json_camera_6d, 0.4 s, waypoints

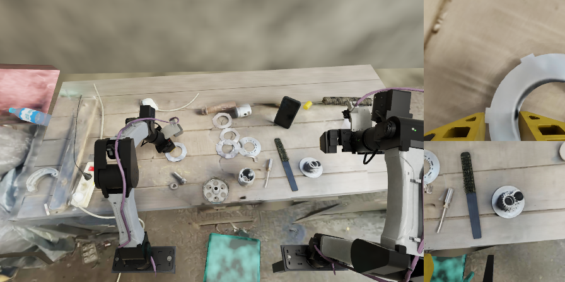R 384 8 682, 1 9 100, 100 -1 -1, 94. L -180 15 1020, 40 26 88, 53 72 -46, 23. Camera 898, -1 -53 -85
{"right": {"position": [0.384, 0.008, 0.682], "rotation": [-0.012, -0.996, 0.087, 1.000, -0.013, -0.007], "gripper": 0.094}, "left": {"position": [-0.180, 0.015, 1.020], "rotation": [0.750, -0.645, -0.147, 0.528, 0.717, -0.456], "gripper": 0.023}}

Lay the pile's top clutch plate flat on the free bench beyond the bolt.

{"right": {"position": [0.384, 0.008, 0.682], "rotation": [-0.013, -0.996, 0.086, 1.000, -0.014, -0.007], "gripper": 0.094}, "left": {"position": [-0.174, 0.016, 1.025], "rotation": [0.741, -0.649, -0.171, 0.520, 0.716, -0.465], "gripper": 0.000}}
